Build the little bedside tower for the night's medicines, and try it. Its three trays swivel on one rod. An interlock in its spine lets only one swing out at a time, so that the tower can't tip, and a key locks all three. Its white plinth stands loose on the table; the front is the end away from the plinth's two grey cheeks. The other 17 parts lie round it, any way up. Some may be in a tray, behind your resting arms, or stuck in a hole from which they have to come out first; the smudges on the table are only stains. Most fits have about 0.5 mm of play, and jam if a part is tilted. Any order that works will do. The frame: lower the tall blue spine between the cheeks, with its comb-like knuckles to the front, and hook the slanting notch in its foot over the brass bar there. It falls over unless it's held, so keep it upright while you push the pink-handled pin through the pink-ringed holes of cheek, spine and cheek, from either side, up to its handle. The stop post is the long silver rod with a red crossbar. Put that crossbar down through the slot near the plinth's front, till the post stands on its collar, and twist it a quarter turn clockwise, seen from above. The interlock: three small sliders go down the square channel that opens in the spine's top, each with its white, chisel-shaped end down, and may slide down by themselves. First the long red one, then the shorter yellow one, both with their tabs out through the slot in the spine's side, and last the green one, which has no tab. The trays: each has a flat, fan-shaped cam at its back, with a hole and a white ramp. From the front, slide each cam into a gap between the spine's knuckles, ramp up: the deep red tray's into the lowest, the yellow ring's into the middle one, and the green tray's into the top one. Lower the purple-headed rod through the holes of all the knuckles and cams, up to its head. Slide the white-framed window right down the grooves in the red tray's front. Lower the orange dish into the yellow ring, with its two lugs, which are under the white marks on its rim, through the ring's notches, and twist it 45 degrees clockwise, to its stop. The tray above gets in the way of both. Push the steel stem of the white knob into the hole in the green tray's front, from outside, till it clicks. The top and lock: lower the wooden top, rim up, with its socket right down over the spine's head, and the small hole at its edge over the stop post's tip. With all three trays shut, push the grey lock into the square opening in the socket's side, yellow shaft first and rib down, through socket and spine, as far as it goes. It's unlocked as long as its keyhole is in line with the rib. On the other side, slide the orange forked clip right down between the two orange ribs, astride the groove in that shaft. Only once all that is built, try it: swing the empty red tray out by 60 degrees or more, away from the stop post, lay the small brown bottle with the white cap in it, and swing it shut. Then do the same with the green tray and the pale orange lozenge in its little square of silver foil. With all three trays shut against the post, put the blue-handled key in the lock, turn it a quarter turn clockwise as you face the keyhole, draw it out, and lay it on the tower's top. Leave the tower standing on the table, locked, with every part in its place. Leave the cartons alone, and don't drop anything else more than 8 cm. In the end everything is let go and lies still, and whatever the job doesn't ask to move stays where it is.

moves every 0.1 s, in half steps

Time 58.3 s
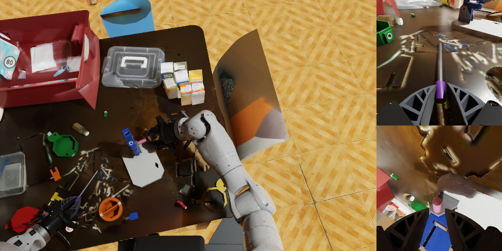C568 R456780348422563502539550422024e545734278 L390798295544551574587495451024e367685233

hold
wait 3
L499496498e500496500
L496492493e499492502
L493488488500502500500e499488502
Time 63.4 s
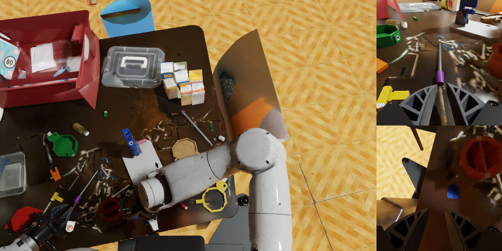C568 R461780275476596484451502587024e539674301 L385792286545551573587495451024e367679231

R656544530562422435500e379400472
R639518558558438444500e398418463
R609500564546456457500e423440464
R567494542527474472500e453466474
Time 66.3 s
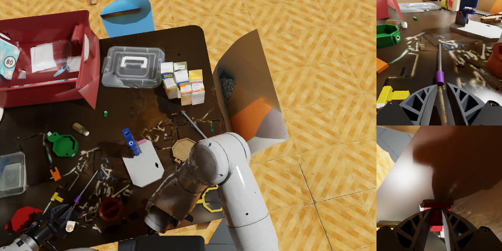C568 R490792289515596522419500558013e516664296 L385792286545551573587495451024e367679231

R498474499
R498470499
R498470499
R498470499
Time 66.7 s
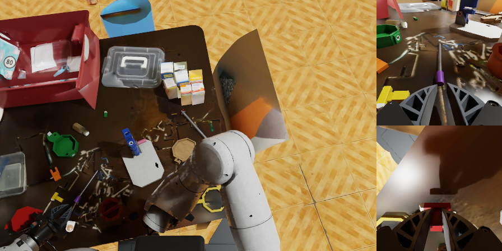C568 R490786289515596522419500558013e518659295 L385792286545551573587495451024e367679231

R498470499
R498468499
R498468499
R498474499
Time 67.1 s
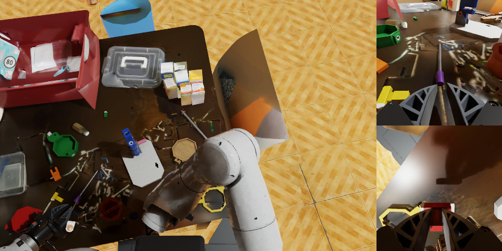C568 R490780289516596522419500558013e519654294 L385792286545551573587495451024e367679231

R498488499
R499496498
hold
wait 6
L509486513501504498500e501490498
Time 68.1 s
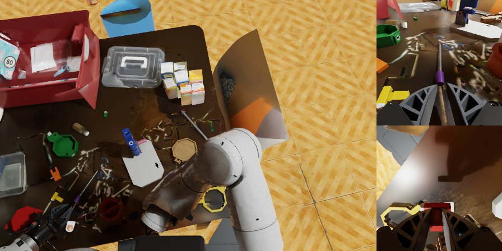C568 R490779289515596522419500558013e520653293 L385792287545551573586494450024e367678231

L532448540505520497500e501466490
L555396570509538498500e505442476
L564358576512548501500e508426463
L558346560513548506500e514428452
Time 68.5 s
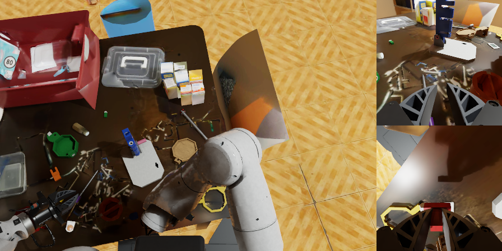C568 R490779289515596522419500558013e520653293 L397772297565549558569495427024e368668226

L543366533508542509500e516444451
L524410517507526506500e512466464
L507458510505510504500e506486485
L502492501
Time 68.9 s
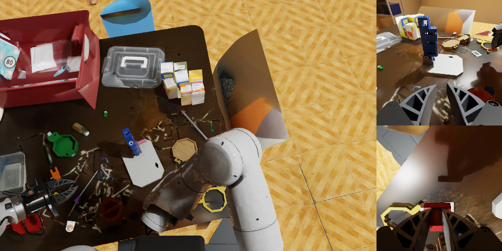C568 R490779289515596522419500558013e520653293 L402757300572550549556500417024e370661220

hold
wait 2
R484500514502496507490e506498502
R444496551507488527490e522494504
R400482596517478551490e540486505
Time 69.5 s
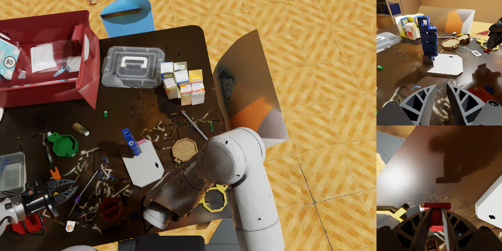C568 R481779295499597525416486552013e523652294 L402757300572550549556500417024e370661220

R377454625524472563490e555482505
R374426622525466567490e562480503
R386404607525466567490e564480502
R415398580521468558490e561484499
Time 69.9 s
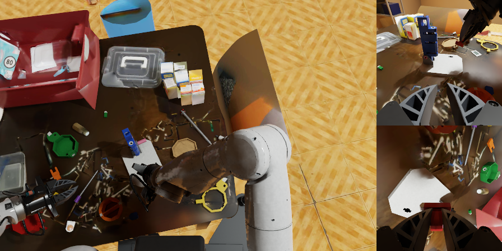C568 R455762316447578532424439524013e534648294 L402757300572550549556500417024e370661220

R445412553514474546490e551488498
R474444532509486527490e532492499
R495480517504496509490e513498499
R500496506
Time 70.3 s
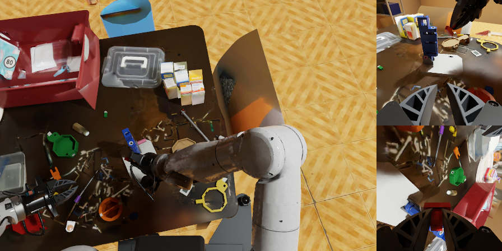C568 R449752321431566530434426514013e540647294 L402757300572550549556500417024e370661220

R501500504
R501500504
R501500504
R501500504
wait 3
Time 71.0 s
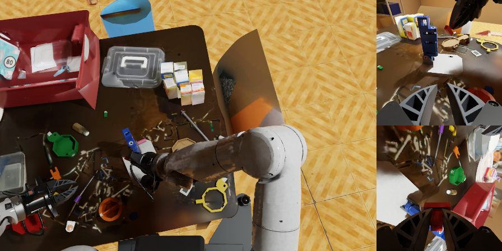C568 R449752322431566530434426514013e540647294 L402757300572550549556500417024e370661220

R496498505501498502490e499502502
R480490513504494509490e498510506
R459480526505490520490e499522510
R447472539504486528490e499534516
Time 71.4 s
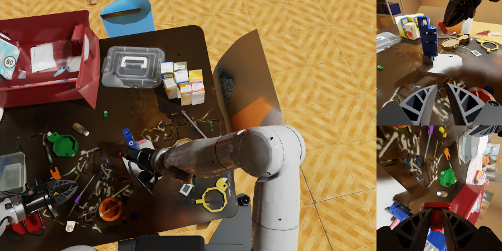C568 R443749325423558527442419508013e540650296 L402757300572550549556500417024e370661220

R443464548505484535490e499542518
R448460552506480537490e498550520
R459460551506478539490e498556520
R474464549504476538490e499562518
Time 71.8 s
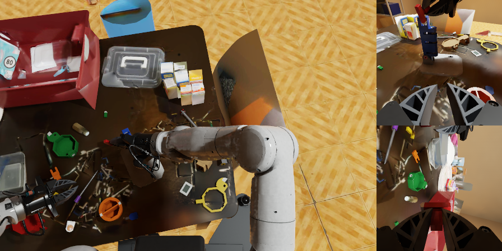C568 R433739334407533514467406497013e540660299 L402757300572550549556500417024e370661220

R490472543503476534490e499566516
R507480540501478532490e500568515
R524490534498478529490e499568510
R537500531496480522490e500568508
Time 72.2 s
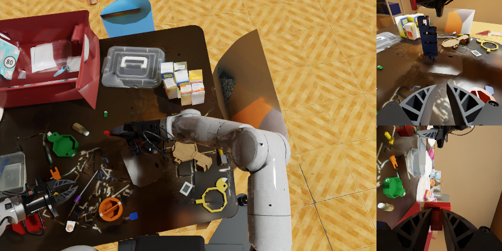C568 R435735340401511495489401494013e540673302 L402757300572550549556500417024e370661220

R540508526493482517490e499562504
R543510523492486512490e499558502
R543516518491490508490e500550500
R537512517492492506490e501542498
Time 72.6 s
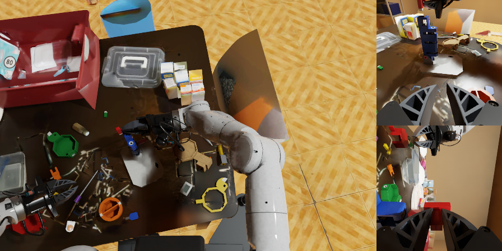C568 R443737344401502484498400499013e540683302 L402757300572550549556500417024e370661220

R530512513493494504490e499534498
R518506509e501520498
R506506502e500508500
hold
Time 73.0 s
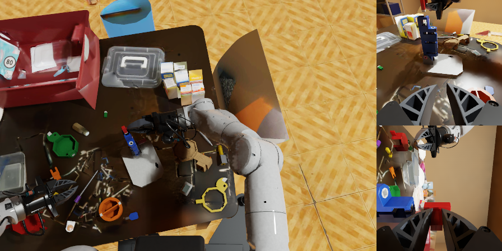C568 R446738345402500482499400502013e540687302 L402757300572550549556500417024e370661220

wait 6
R499504502500498500507
R499506504
R498506499
R499506498
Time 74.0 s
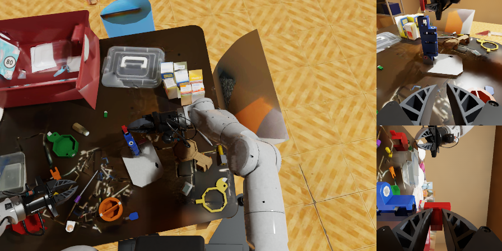C568 R446739346402500482500400502014e539689302 L402757300572550549556500417024e370661220

R499508498
R499510498
R499510498
R499508498
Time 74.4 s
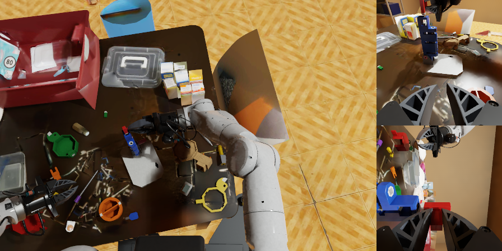C568 R446740346402500482500400502014e539690302 L402757300572550549556500417024e370661220

R499508498
R499508498
R499508498
R499508498
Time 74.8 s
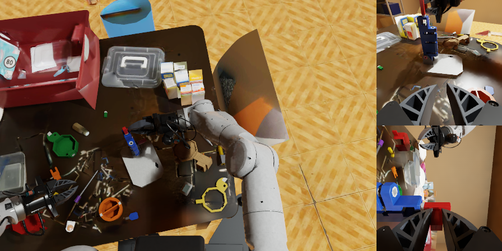C568 R446741346402500482500400502014e539692301 L402757300572550549556500417024e370661220

R499508498
R499508498
R501504498
hold
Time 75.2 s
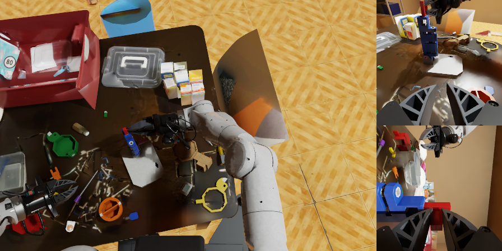C568 R446743345402500481500400502014e538693301 L402757300572550549556500417023e370661220

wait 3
R500500500498498499500
R500504500
R500510500
R499508498
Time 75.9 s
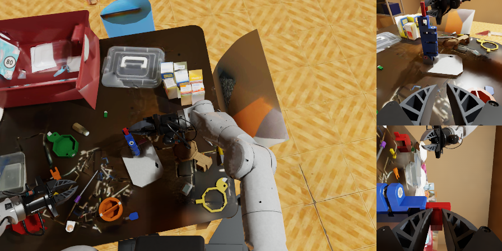C568 R447743345402500481499400503014e538694301 L402757300572550549556500417023e370661220

R498508499
R498508499
R500510500
R500508500
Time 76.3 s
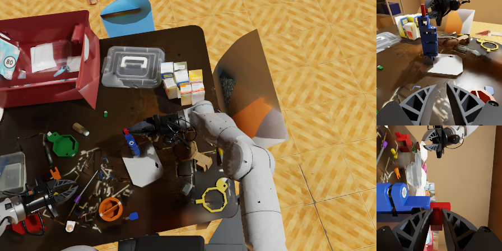C568 R447745346402500481499400503014e537696301 L402757300572550549556500417023e370661220

R499508498
R499508498
R498506499
R498506499
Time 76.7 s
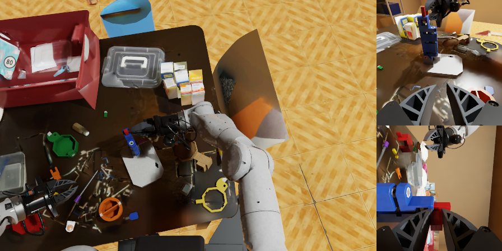C568 R446746345402500481499400503014e537697300 L402757300572550549556500417023e370661220

R500508500
R501510498
R498506499
R498506499
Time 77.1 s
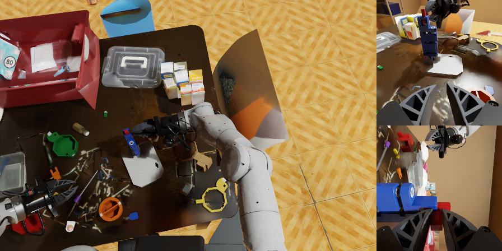C568 R446747345402500481499400503014e536698300 L402757300572550549556500417023e370661220

R498506499
R501508498
R501506498
R498508499
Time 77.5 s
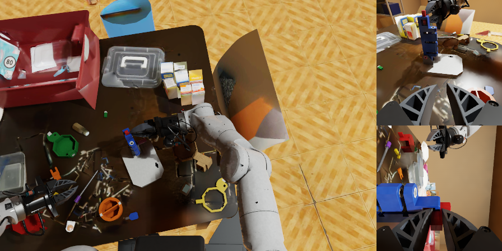C568 R447749345402500481499400503014e536699299 L402757300572550549556500417023e370661220

R498506499
hold
hold
hold
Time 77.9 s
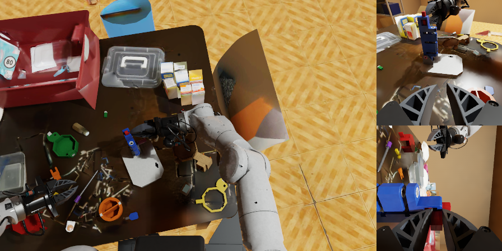C568 R446749345402500481499400503014e535700299 L402757300572550549556500417023e370661220

R500500500501500498514
R500500500500500500509
hold
hold
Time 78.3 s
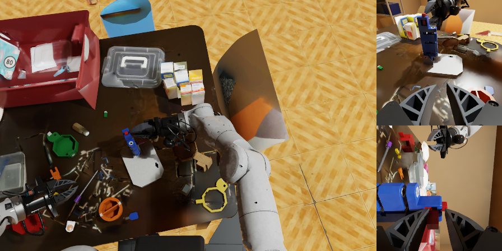C568 R446749345402500481499400503023e535700299 L402757300572550549556500417023e370661220

hold
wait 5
R522500504e510494503
R565500514e528492504
R578502518e534490505
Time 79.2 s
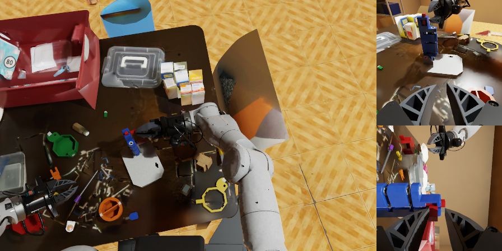C568 R454749346402499480500400503023e537700299 L402757300572550549556500417023e370661220

R546502515e522490504
R512500503
hold
hold
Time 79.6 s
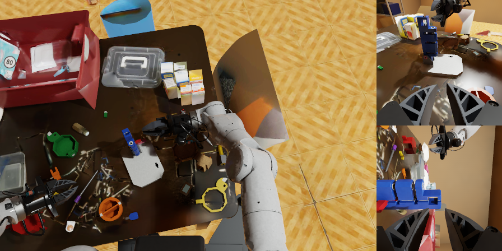C568 R457749347402500480500400503023e539699300 L402757300572550549556500417023e370661220

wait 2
L499502502e500502500
L495512503495498503500e500504500
L490524506488494507500e498506499
L485534510485490510500e498510501
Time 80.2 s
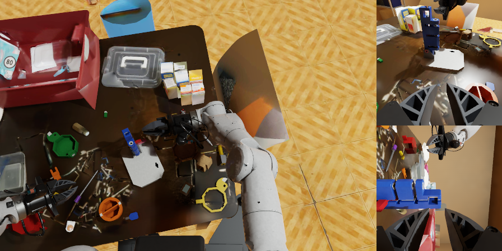C568 R457749347402500480499400503023e540699300 L400761300568556547559497419023e370662220

L482542512480488511500e497514503
L479550509478486512500e495516503
L471552508477486516500e495518503
L465556505474486520500e496518505
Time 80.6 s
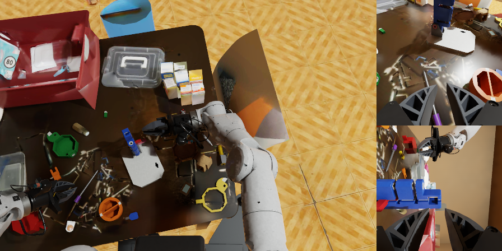C568 R457749347402500480499400503023e540699300 L394772301556571542568489427023e369665221

L460554503473484523500e496518505
L454552500472484525500e496518505
L453546497474484526500e496520507
L450540494475486528500e496518507
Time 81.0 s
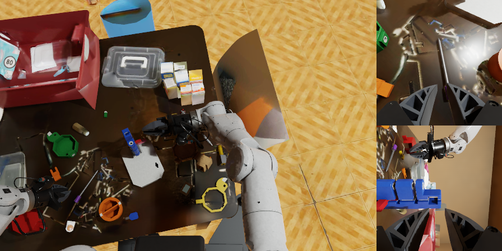C568 R457749347402500481499400503023e540699300 L384783299536588530578489439023e368669222

L449532490477486529500e498516508
L453524491478488525500e498516508
L457516490481490524500e497514510
L458510494485490523500e498512508
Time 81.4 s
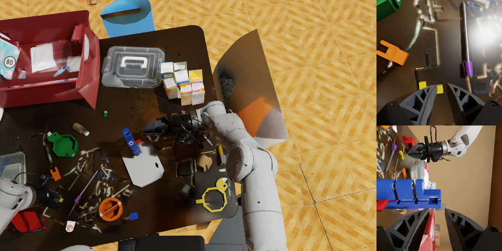C568 R457749347402500481499400503023e540699300 L373789295515597517585496448023e368672224

L467504493489492518500e498510506
L476502495490496512500e498508506
L486500498495498509500e499504504
L495500503e499502502
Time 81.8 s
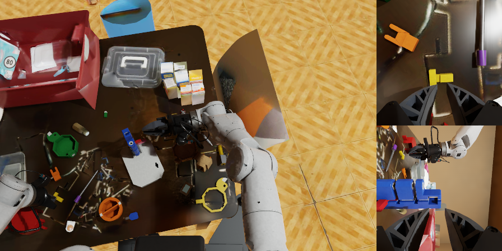C568 R457749347402500481499400503023e540699300 L368789294506599512587500451023e367673225

hold
hold
hold
hold
L500508500501498498540
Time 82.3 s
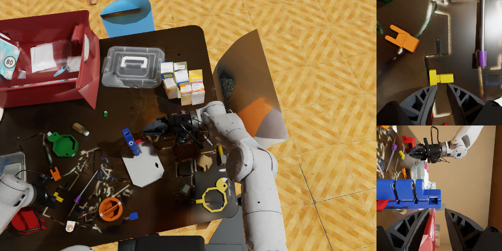C568 R457749347402500481499400503023e540699300 L368789294506599512587500451030e367673225

L501518502499498498540
L499522502498498499526
L501522502500500500507
L502524501
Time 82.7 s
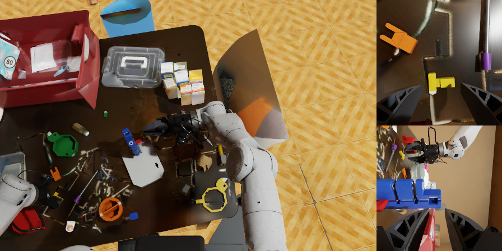C568 R457749347402500481499400503023e540699300 L369793295507599512587500452063e367675227

L500524500500498500500
L502526501
L502530501498498499500
L502522501
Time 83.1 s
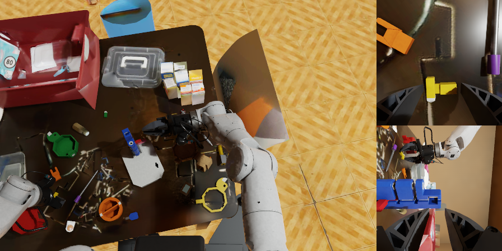C568 R457749347402500481499400503023e540699300 L369798295507599512588499453063e367677230

L500514500
L498506499500498500460
L498502499499498502460
L501502498500500500460
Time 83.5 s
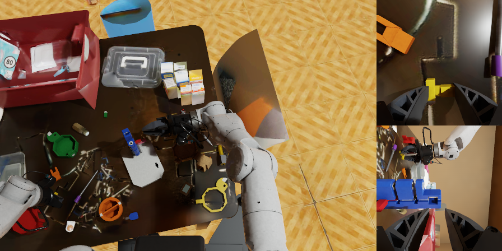C568 R457749347402500481499400503023e540699300 L369799295506599512589500454041e367678231

L502502499500500500460
L501502498500500500460
L499502498500500500460
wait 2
L501492498
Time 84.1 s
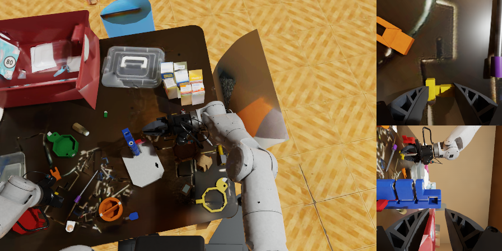C568 R457749347402500481499400503023e540699300 L369799295506599512589500454041e367678230

L501482498
L500472500
L497468503
L497468503
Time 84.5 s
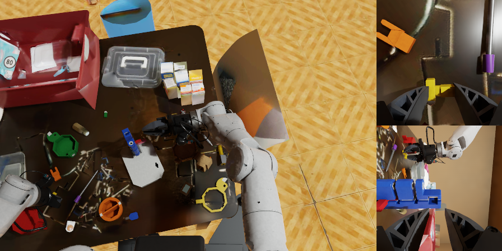C568 R457749347402500481499400503023e540699300 L369794294507599511589499454041e367676228

L499468504
L499468504
L499468504
L499468504
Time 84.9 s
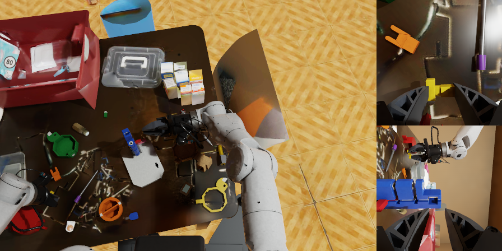C568 R457749347402500481499400503023e540699300 L369788295507599511589499454041e367673225

L499474504
L499484504
L499494502
hold
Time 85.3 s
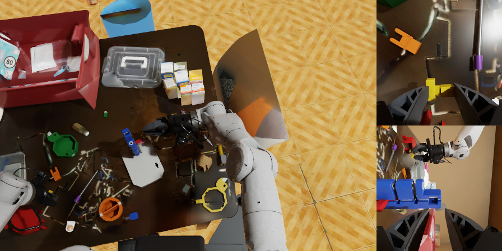C568 R457749347402500481499400503023e540698300 L369786295507599512589500454041e368673224

hold
R502500501506498493500e503488503
R507502498519492483500e512462510
R515494498539486474500e521430514
R524486503554482465500e532404513
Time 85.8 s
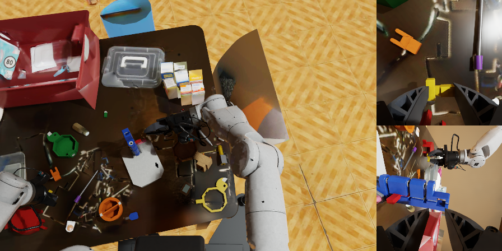C568 R460751347405521475484403481023e543689301 L369786295506599512589500454041e368673224

R531472509562482464500e538386507
R529456516566482467500e537384496
R526450518562482472500e532394488
R516446517553486482500e527418485
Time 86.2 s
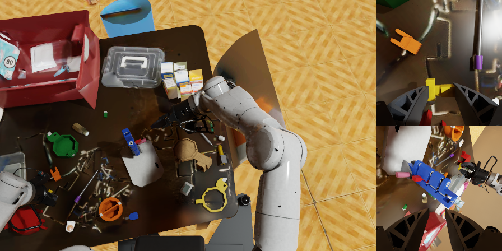C568 R466743351417553482468428438023e549669301 L369786295506599512589500454041e368673224

R507462510532492490500e518448487
R500482500511496497500e508480494
hold
hold
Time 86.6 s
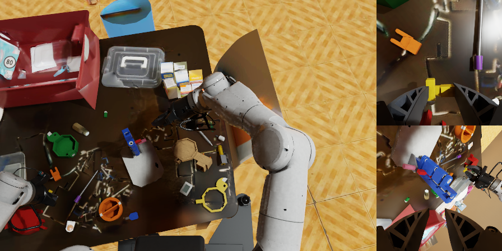C568 R467740351419557485468436431023e551663300 L369786295506599512589500454041e367673224

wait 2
L516496523506504500490e498504506
L559482585523512494490e497516518
L623456660545522488490e496530536
L676418708563528485490e495536553
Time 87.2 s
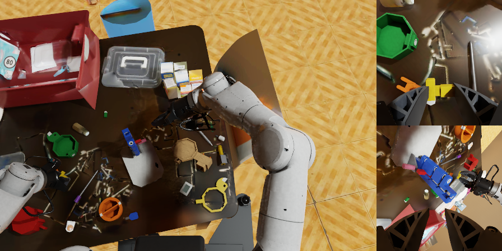C568 R467740351419557485468436431023e551663300 L385779317513593533584508446041e367676228

L713374716571528478490e498536564
L720340693571526477490e501530569
L703330649565522477490e506522566
L665348599550516479490e507512556
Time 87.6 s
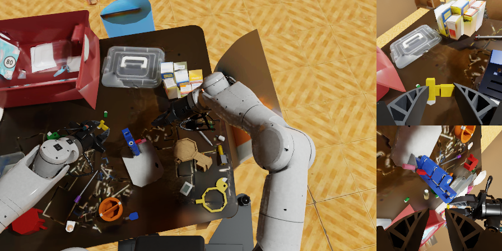C568 R467740351419557485468436431023e551663300 L425748353533565568577523440041e367681240

L606400553529510485490e506504537
L544456521512504493490e503500518
L509490505
hold
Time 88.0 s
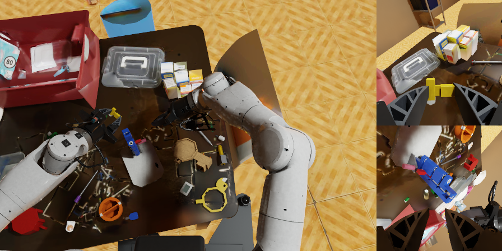C568 R467740351419557485468436431023e551663300 L435739358538557573576525440041e368682244

hold
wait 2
L515506498e502502509
L552516494502502499490e505508526
L594528483504504499490e512514545
